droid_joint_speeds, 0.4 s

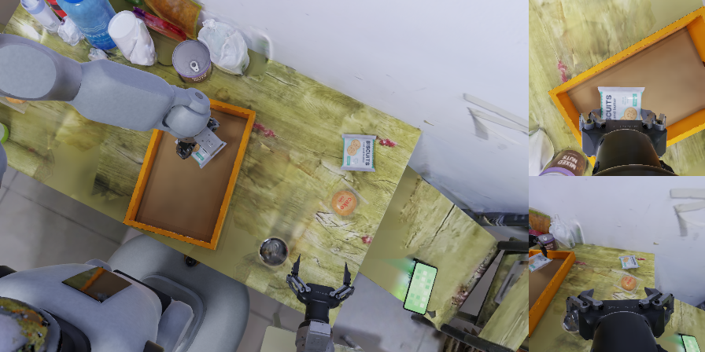R joints -120 72 72 135 20 -32 -38, 305 -346 193, 79 21 -57, 27 -96 2, 102. L joints 142 80 -67 -90 -61 30 33, 434 49 72, 0 0 -100, -95 32 0, 80. Camera 258 -224 1383, 13 7 -99, 44 -90 0

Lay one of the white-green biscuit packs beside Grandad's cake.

[0.00, 0.00, 0.00, 0.00, 0.00, 0.00, 0.00, 0.00, -0.06, -0.04, -0.03, -0.04, 0.01, 0.03, 0.04, 0.27]
